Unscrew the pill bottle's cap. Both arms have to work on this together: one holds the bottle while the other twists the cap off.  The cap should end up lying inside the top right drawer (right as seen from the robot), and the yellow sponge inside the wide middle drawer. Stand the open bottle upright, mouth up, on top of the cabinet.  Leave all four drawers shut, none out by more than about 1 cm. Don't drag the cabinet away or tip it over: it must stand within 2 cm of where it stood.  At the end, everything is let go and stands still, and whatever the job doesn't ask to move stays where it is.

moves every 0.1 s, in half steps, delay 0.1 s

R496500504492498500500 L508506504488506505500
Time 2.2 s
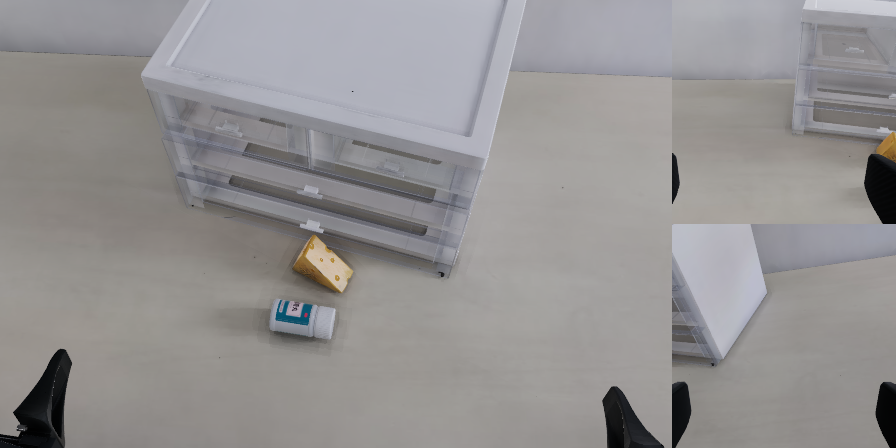C558 R571634293495533594598518499099 L433627299513522597599499486098

R494500506486498501500 L518512509477512511500
R487498513476496501493 L533518516461524522494
R483496519468494502493 L545520520451532530494
R475496525462494502491 L553526523450540537493
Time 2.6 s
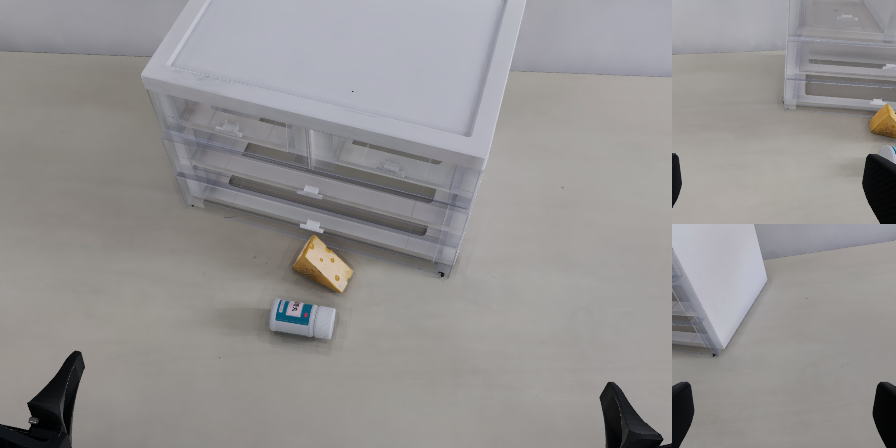C558 R570635294494542591598518499094 L436630300518538591598503479095

R471496527460494502494 L557530525450544539500
R466498534460496500493 L561534527454546542494
R462498538460496498495 L563534527456548542495
R460496544466500494493 L567536529462550544494
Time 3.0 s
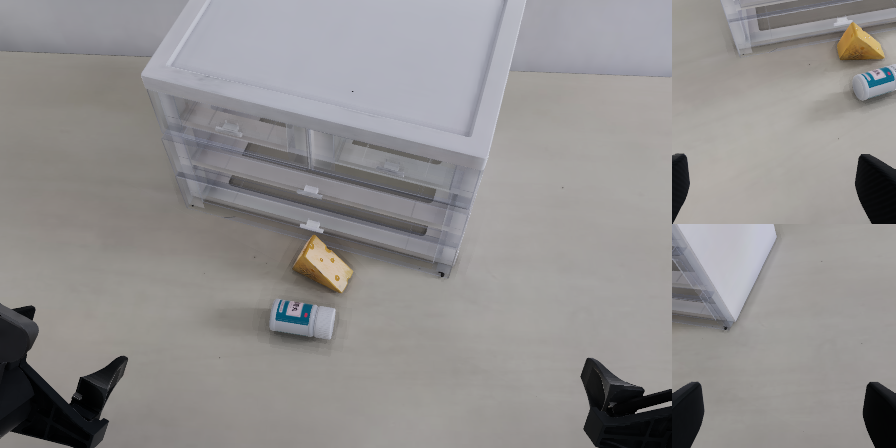C558 R564634299489561579598520498084 L445635304526567569587514453087

R460494546469502489495 L567538529464552546495
R460492548473506489493 L572540531468556546494
R462492550477510487495 L574542532472556547495
R460492550483512487493 L578544534476558547494
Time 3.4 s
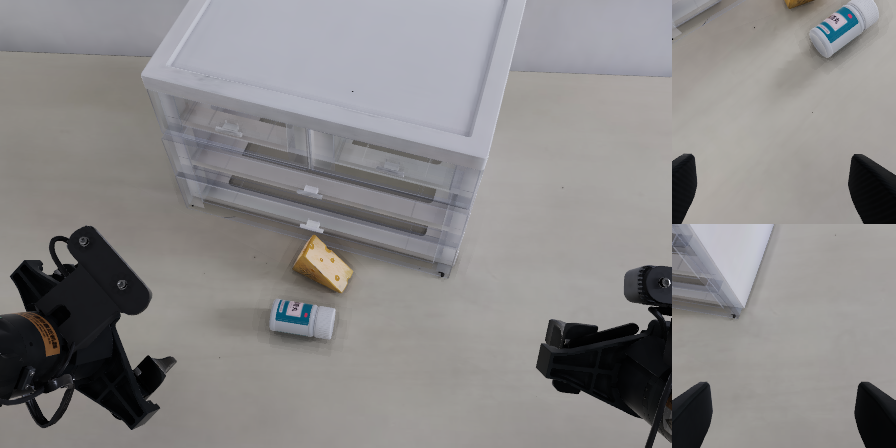C558 R556632307492574567599516494075 L457642309524586545565520426079

R462494548487514487495 L580544536480560547495
R462494548491518486492 L582546538482562549494
R464490550495520484494 L586548538486562549495
R464488550501522484493 L590552542490562549494
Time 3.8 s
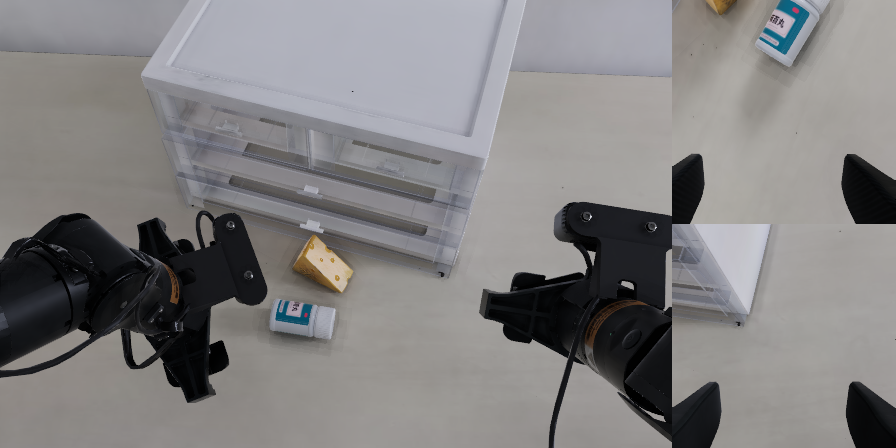C558 R549632315502580560599509485065 L470651316511596527530523407072

R464488552505522484495 L592554544492562548495
R472490543507520486495 L580546538496554542495
R480490537508518490500 L568538531498546536500
R493494522506512492500 L539520516499528522500
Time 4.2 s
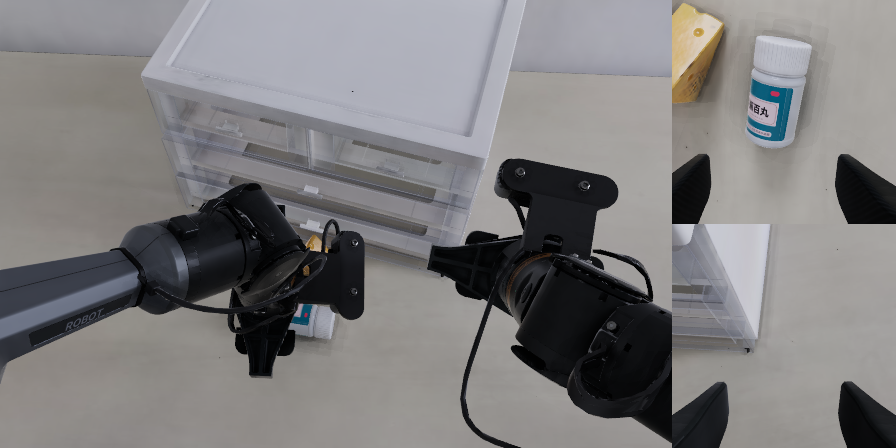C558 R541630323514578561597503474057 L487661324494597523489522403065

R500496510504508494500 L516508505499514512500
R506496504502504494500 L502500500498504506500
R506496504502502494500
R506496504
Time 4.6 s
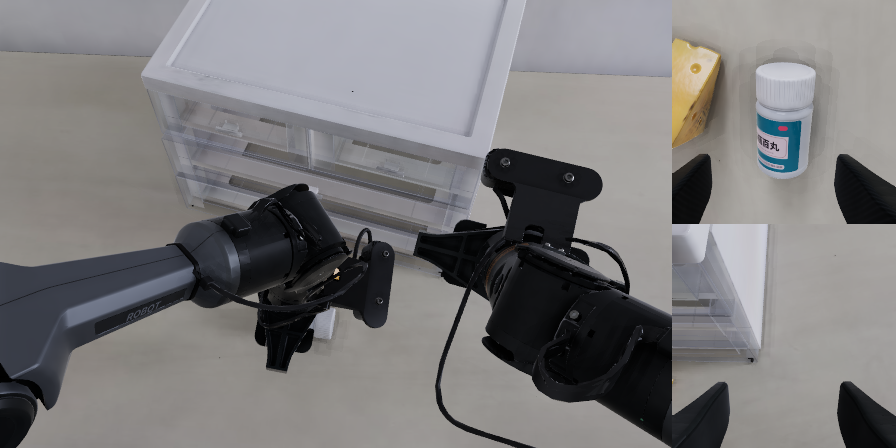C558 R540630324516577561596503471057 L489662325492597522483521404064

R506498504
R504498502
hold
hold
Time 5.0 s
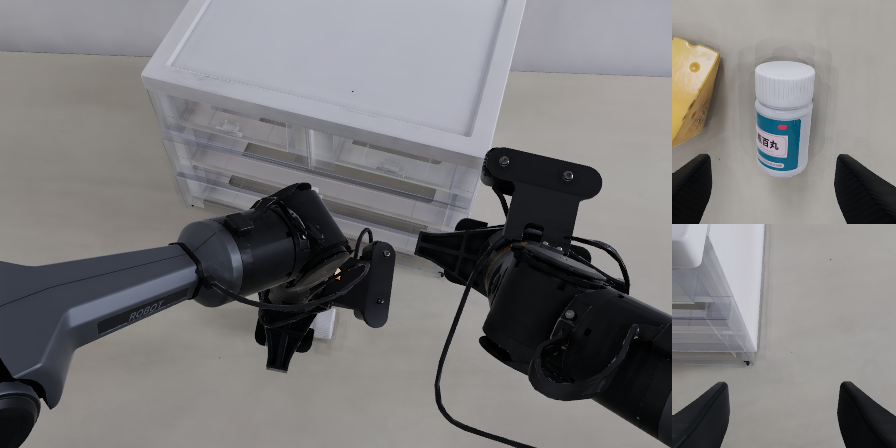C558 R541630325518577561596501471057 L489662325491597522483520404064

hold
hold
L498510500488498501507
L498520502478498503507
L498530500474498503508
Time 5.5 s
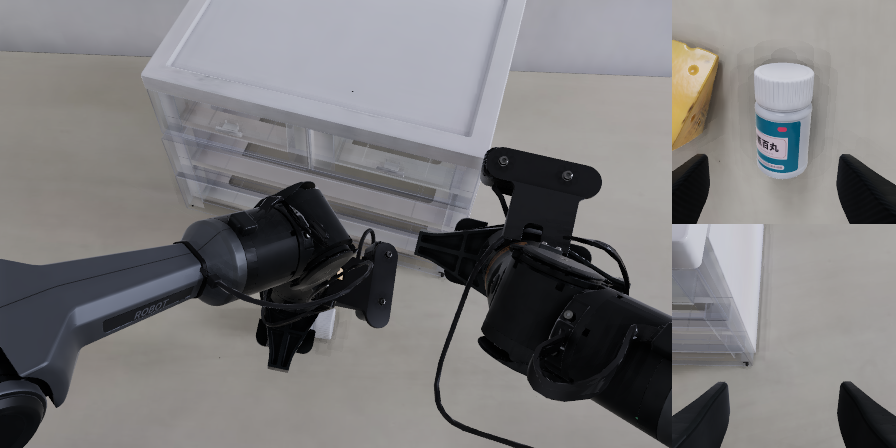C558 R541630325518577562596500471057 L489662325490597520482518403069

L494534500476496503500
L496534498484496501500
L498534498492496500500
L498534500
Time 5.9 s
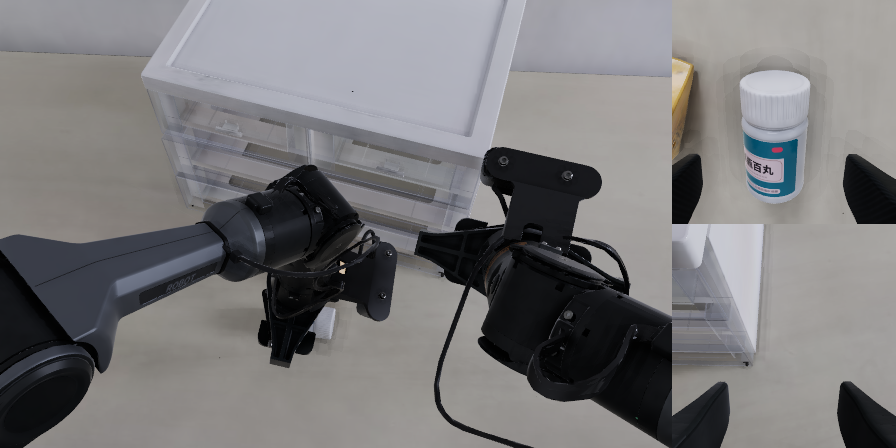C558 R541630325518577562596500471057 L489668325487599509481506402074

L500536504
L500526504
L498516500
L496508500
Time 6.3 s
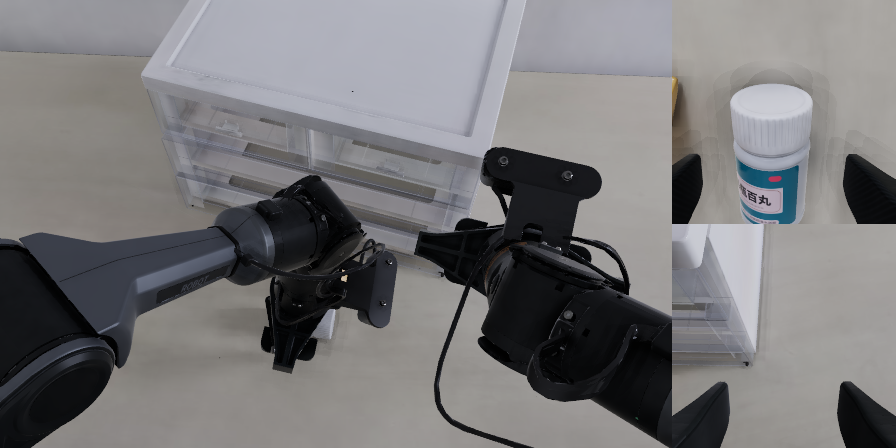C558 R541630325518577562596500471057 L489672325487599508481505402074

L496506500
L496506500
L496506500
L496506500498496498460
L496504498498498498460
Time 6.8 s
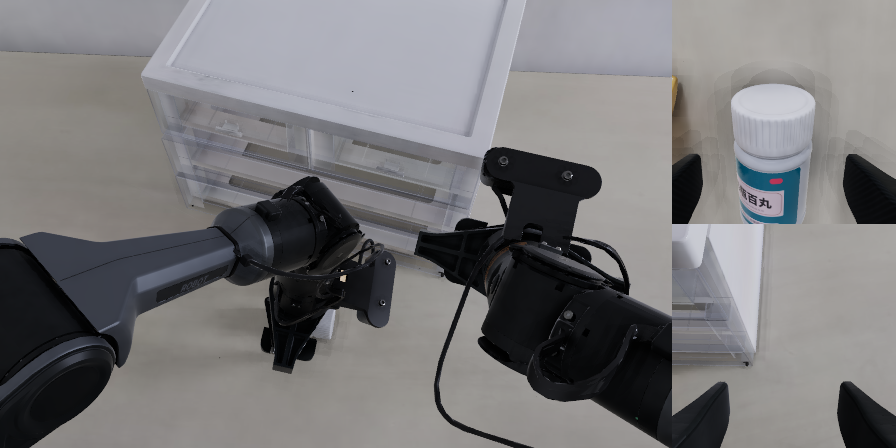C558 R541630325518577562596500471057 L489672326487599508482506402067

L500502498498498498461
L502500498500500500480
L502500498500500500486
L502500498500500500486
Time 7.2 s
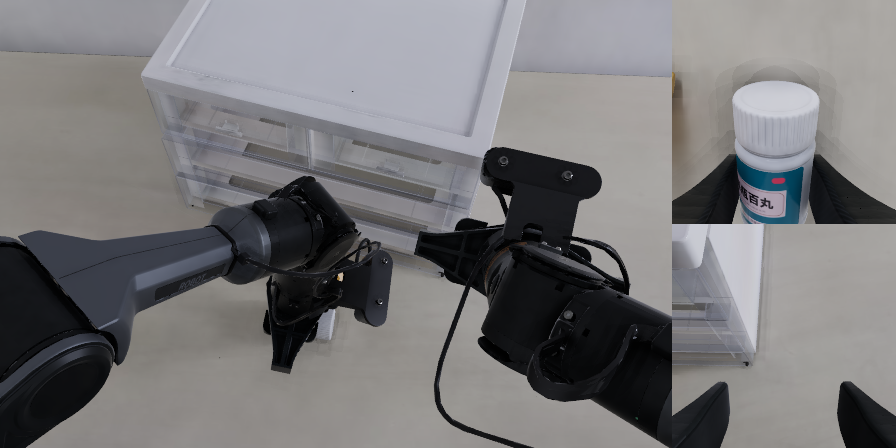C558 R541630325518577562596500471057 L488673326487599507483505402035

L500500500500500500486
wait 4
L500484498
L500470498
R478502509 L466458504498484496490
R457504518498498498500 L433448513496468490490
R425506532 L399450521495452486490
R406508541 L379458522495444484490
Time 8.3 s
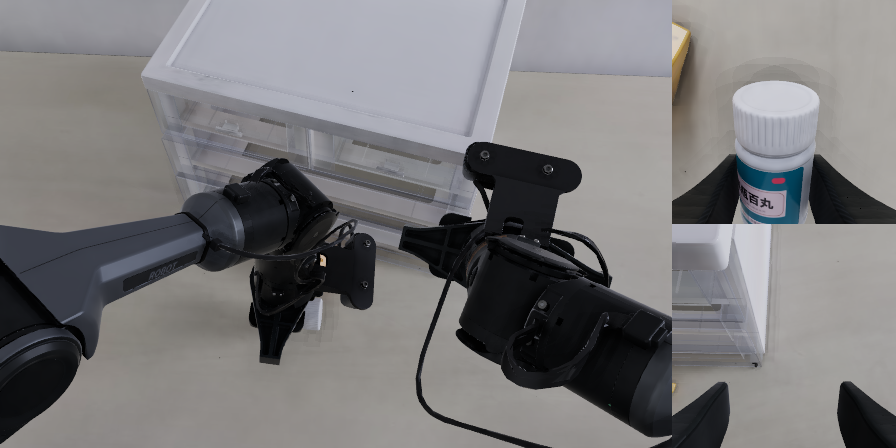C558 R536630327518577561596500471057 L483668327490599505494504400035

R394510543 L373462522497440484490
R390512543 L377462524501438482490
R408510537500502504500 L381462526505438480490
R425510528 L385462526507438480490
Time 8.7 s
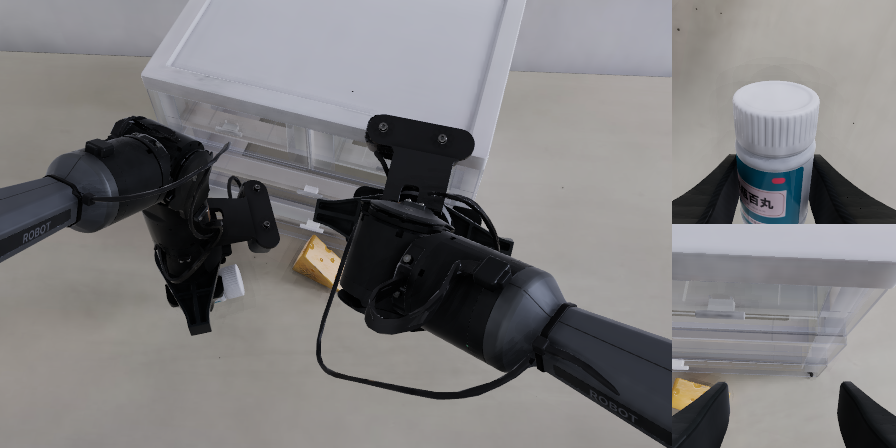C558 R518632335518576562596499473057 L461663330498600499529500404035

R459508512 L403466523509448484490
R482504503 L423470520509456488490
R496502496 L457480514508474492490
R500502496 L482486509504488496490
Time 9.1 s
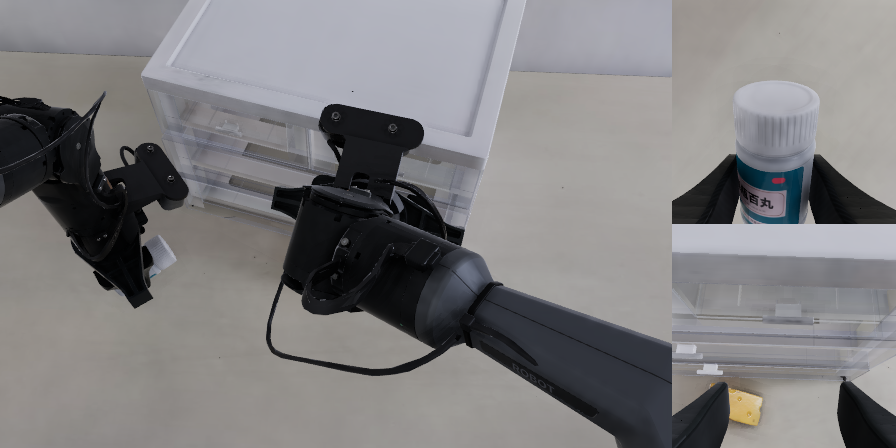C558 R511633338518576562596500472057 L445658333506600503557499418035

R500502496 L498490504
R500504496 L500490502
R500502496 L500490504
L500490504
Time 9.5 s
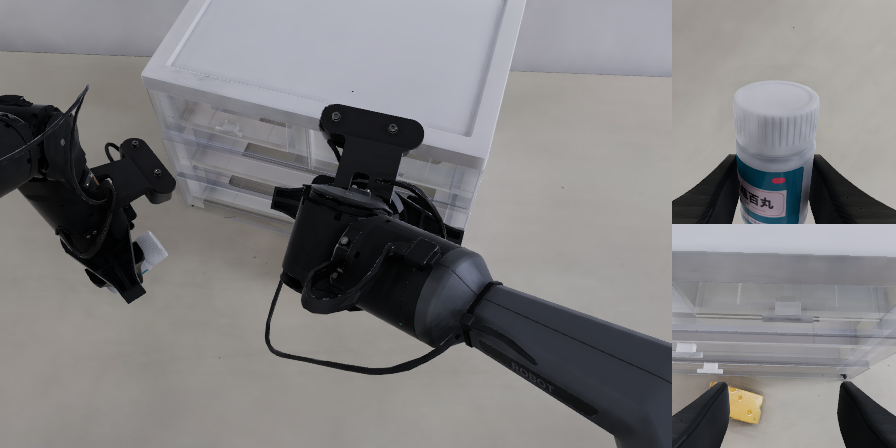C558 R511633338518577562596500472057 L443658334507600503559499419035

L500492502
L500492502
L500494502
hold
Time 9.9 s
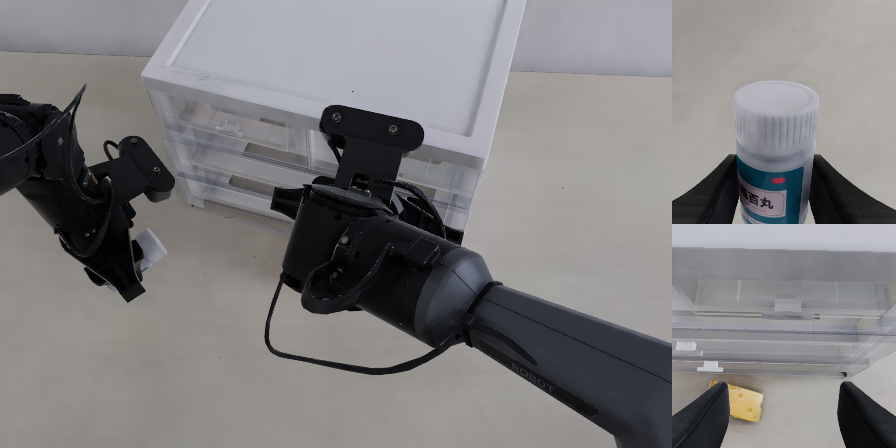C558 R511633338518577561596500472057 L443657334507600504559499419035

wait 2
R507498518
R512494533
R512494543
R514496549
R512500543
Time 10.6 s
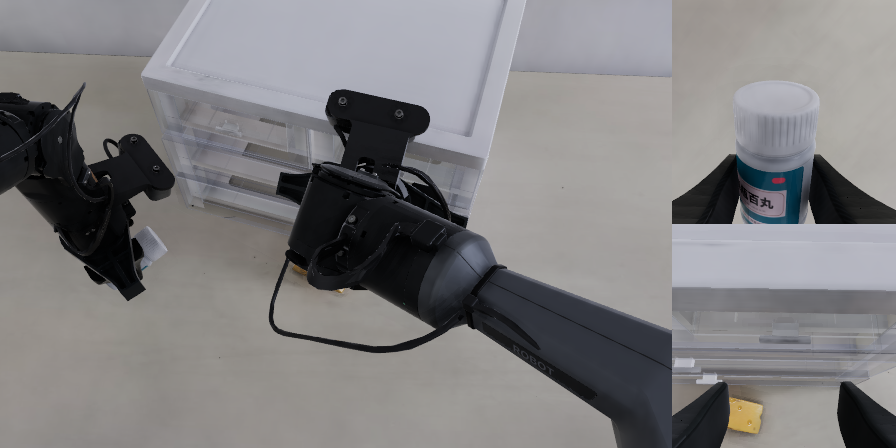C558 R513632342518577561596500471057 L443657334507600505559500419035

R510500538
R503500526
R499500518
R497502512
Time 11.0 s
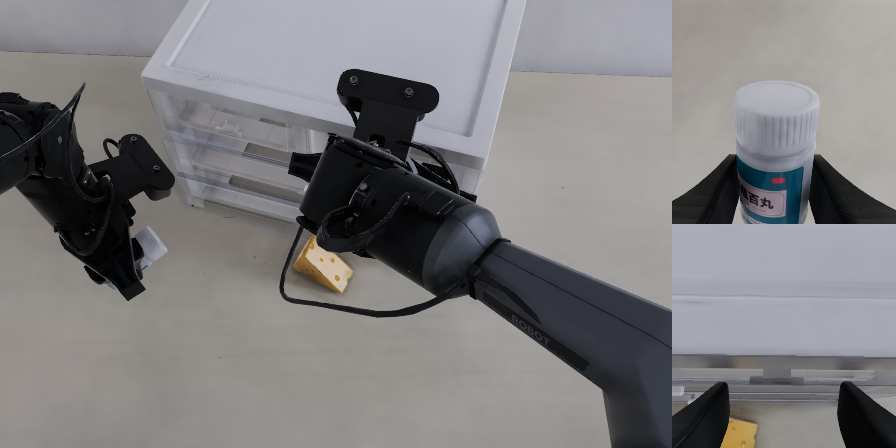C558 R515632346519577561595499470057 L443657334507600505559500419035

R496502510
R496502508
R496502508
R496500506502498502462
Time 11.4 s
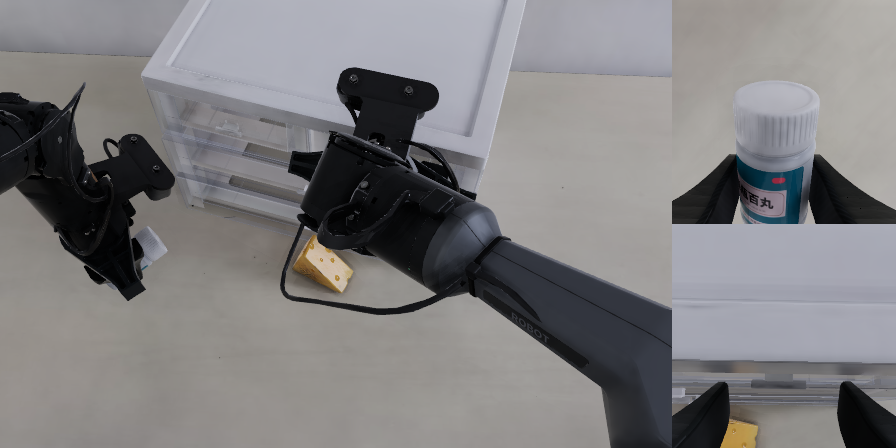C558 R515632347519577561596500471057 L443657334507600505559500419035

R498500504502500500462
R498500502502500500477
R500500502502500500491
R500500502502500500491
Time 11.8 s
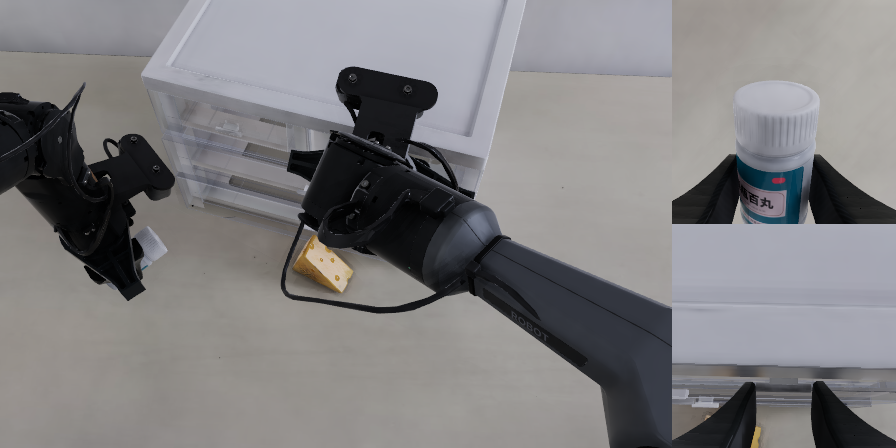C558 R514632347518577561596500471028 L443657334507600505559500419035

R500500502500500500491
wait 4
R498502490 L506496496508500496490
R493504478 L511490489516498491490
R486504457 L519484481527496485490
R485504437 L523480479537496482490
R480506421 L527478477543496480490
